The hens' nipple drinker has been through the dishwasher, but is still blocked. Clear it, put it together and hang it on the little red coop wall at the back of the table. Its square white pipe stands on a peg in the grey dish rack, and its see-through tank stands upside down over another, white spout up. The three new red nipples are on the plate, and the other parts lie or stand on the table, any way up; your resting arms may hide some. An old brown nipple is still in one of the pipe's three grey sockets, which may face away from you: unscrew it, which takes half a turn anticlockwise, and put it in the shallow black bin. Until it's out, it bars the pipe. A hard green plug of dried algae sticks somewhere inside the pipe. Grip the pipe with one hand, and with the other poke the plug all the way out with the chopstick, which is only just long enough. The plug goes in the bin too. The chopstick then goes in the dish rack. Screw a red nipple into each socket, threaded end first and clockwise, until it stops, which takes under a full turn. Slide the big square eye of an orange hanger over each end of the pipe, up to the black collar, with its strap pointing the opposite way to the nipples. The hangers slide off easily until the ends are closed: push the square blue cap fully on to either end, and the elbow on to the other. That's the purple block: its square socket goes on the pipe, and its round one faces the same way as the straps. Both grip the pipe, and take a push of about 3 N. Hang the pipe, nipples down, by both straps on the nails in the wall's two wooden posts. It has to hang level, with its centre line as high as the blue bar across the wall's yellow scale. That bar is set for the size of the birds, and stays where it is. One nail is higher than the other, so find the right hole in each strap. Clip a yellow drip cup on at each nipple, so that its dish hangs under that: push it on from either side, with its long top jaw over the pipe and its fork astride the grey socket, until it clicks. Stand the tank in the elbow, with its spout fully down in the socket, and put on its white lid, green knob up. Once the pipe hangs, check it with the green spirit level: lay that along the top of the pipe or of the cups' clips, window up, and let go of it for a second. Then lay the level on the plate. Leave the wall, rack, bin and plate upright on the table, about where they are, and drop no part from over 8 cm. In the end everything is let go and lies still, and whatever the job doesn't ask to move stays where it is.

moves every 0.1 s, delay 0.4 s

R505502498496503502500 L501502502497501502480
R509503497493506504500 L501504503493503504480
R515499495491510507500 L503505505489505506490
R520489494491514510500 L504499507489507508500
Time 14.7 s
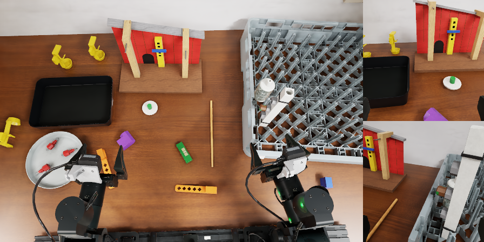C569 R558657295479512597597490522095 L446658291508517598600494493095

R523485493491516512500 L505495508488509510500
R526486494490519513500 L505497509488510510500
R526489494489520513500 L506497509488511511500
R526490494489520513500 L506498509487511511500
R527490494490521513500 L506498509487511511500
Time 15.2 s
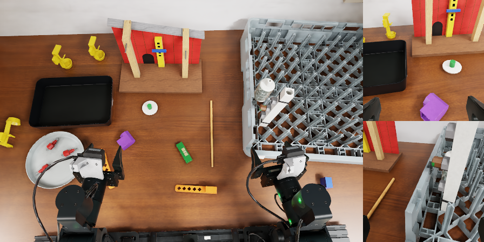C569 R561665292487531594599499514095 L447664293511536593599498489076

R526491494491521513500 L506496511488511511500
R524491494491521512500 L506497511489511511500
R524491494491521512500 L505497512489511511500
R525491495491522512500 L506498511488511511500
R525492495491522511500 L505498512488511511500
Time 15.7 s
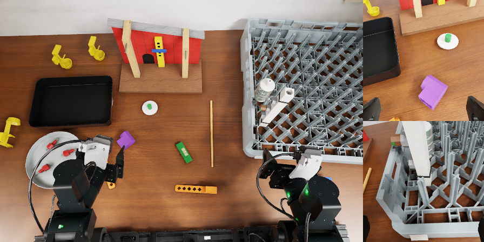C569 R571668288503552586598514489095 L448669296515559579597505478076

R524492495492522511500 L504497513489511511500
R523493495492522510500 L503498513489510511500
R524493496493522510500 L503498514489510511500
R524493496492522510500 L503499514488510511500
R524493496492523509500 L502500514488510511500
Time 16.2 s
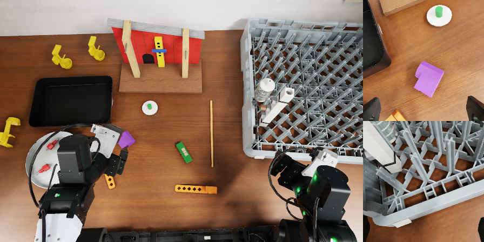C569 R579671284515570570589522460095 L450673298516579560593508464076

R523493497493522509500 L502500514488510511500
R524493497493523508500 L502500514488510511500
R525494496493523507500 L502501515488510511500
R525494497493523507500 L502502515488510511500
R525495496493523506500 L502502514488510511500
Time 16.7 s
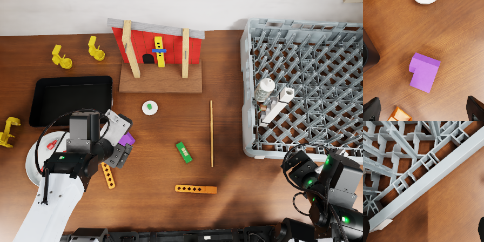C569 R587674280521584550570523433095 L452677301512592538587508451076

R526495496492524506500 L502503514488510511500
R526495496492524505500 L502503515488510510500
R527495497492524504500 L502504515487510510500
R526495497493523503500 L502504514488509510500
R522493499496517501500 L501502512492507507500
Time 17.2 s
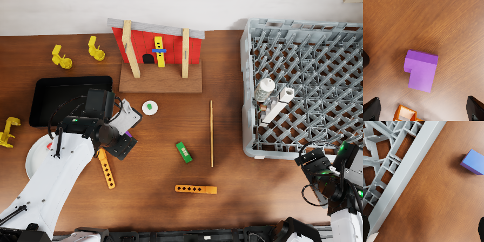C569 R594677276521594528545516412095 L453680304503599514579506440076

R520493500497515500500 L501501511494507506500
R518493500497514500500 L501500510494506505500
R518494501497513500500 L502502510494506505500
R518494501497512499500 L502503508494506505500
R517493501497511499500 L502502508495506505500
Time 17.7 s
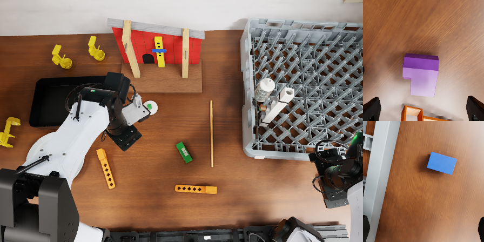C569 R600680273517598510522506403095 L454683307495600497573502432076

R517493500497511499500 L502502508495505504500
R517494501497511499500 L501502508495505504500
R515494502498508498500 L501501507496504503500
R512493503500506497500 L501500506498504502500
R511491503501504496500 L501499505500503501500
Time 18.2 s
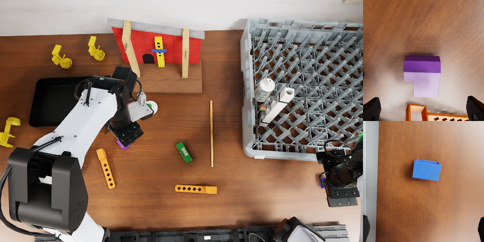C569 R603681271513599500509499400095 L455684309489599487570499428076

R510491503501503496500 L501499504
R510491504501502496500 L502500504
R510491504501502496500 L502499504
R508493503501502497500 L501500504
R505497501
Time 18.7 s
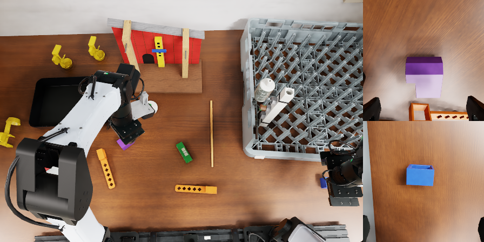C569 R605681271512599497503497400095 L455685309487598484568498427076

R502499500
hold
hold
hold
L500511497499499500500
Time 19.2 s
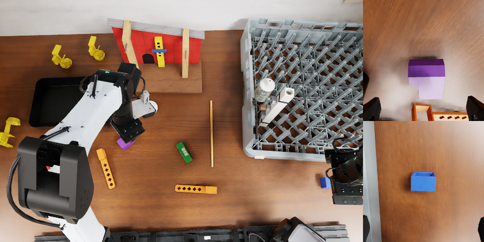C569 R607679272515599498501498400095 L455685311486598485567498426076

L501520495
L500520493
L498523489497498501500
L497523491497498500500
L497523491497498500500
L496521490497498500500
L496516491
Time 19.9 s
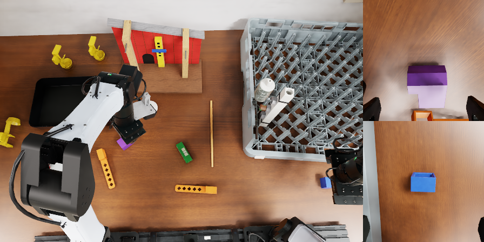C569 R607679272515599498501498400095 L455689311486598485567498425076

L497514492
L497514493
L496515492
L496516492
L496515492
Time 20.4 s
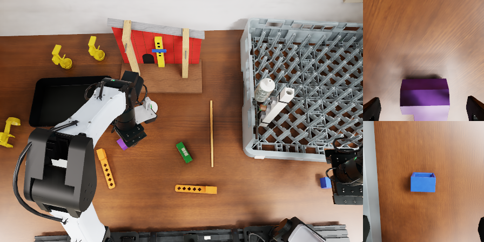C569 R607679272515599498501497400095 L455694310486598484567498426076

L496512492
L496509492
L496507493
L496506493
L496504494
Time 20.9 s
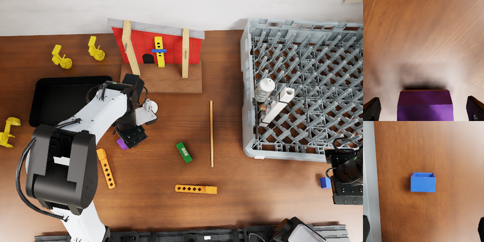C569 R607679272515599498501497400095 L455698310486598484567497426076

L497502497
L498501499
hold
hold
hold
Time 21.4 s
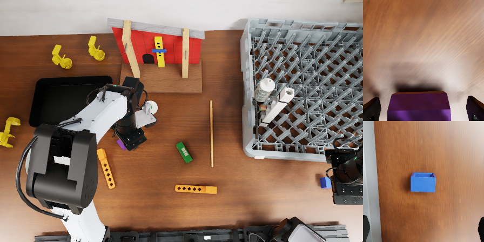C569 R607679272515599498501497400095 L454699308486597482567496426076

L500500500501500500460
L500499500501500500460
L500499500500500500475
L500498500500500500489
L500498501501500500489
L500498501501500500489
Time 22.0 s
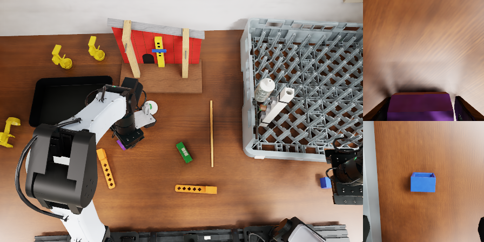C569 R607679272515599498501497400095 L454700308486597482567497426042

L502488501501500499490
L504479502502501497490
L510473506506502492490
L517468512510503487490
L523473515513504481490
L528481514513505478490
L530488510512506476490
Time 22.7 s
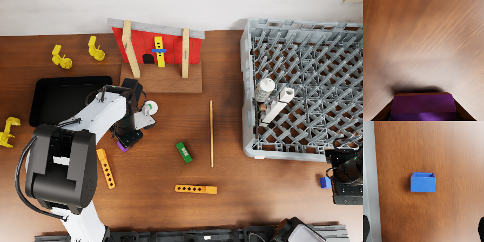C569 R607679272515599498501497400095 L454698306486597481567495426042

L532490505511507475490
L533489506511507474490
L534487506512508473490
L534487506512508473490
L535486504511508473490
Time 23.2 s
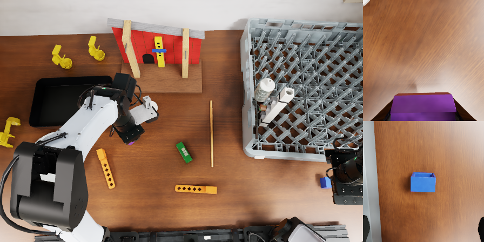C569 R607679272515599498501497400095 L462693312509600498562493422042

L535485504511508473490
L535484505512508472490
L534484504511508472490
L534483502511509472490
L535483502510509472490
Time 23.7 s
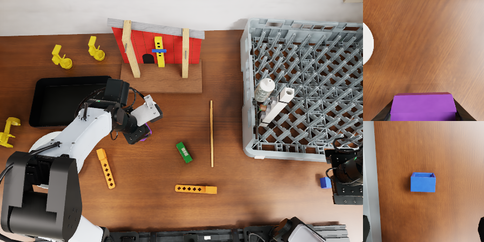C569 R607679272515599498501497400095 L473692315538592512553489416042

L534485501510509472490
L534488499508509472490
L534494495505510473490
L533496492502510473490
L533495492502510474490
